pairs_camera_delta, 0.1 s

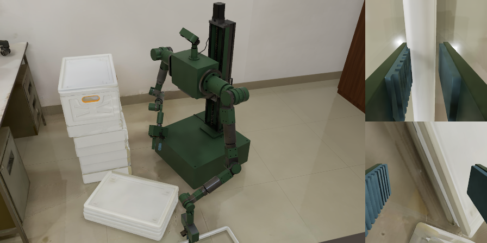R -179 183 2223, -11 99 -10, -60 -14 -78, 60. L 41 693 1881, 0 82 57, -39 -52 76, 20. Base. Head -8 49. Camera 1666, 0 -83 -56

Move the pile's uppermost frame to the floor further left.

R: position x=+0 y=+0 z=+0 rotation rx=+0.0 ry=-0.1 rz=+0.0 grip=-1 | L: position x=-1 y=+7 z=+5 rotation rx=+0.0 ry=-0.2 rz=-0.3 grip=-20 | base forward=+0 left=+0 turn_left=+0.0 | head pan=+0.0 tilt=-0.1
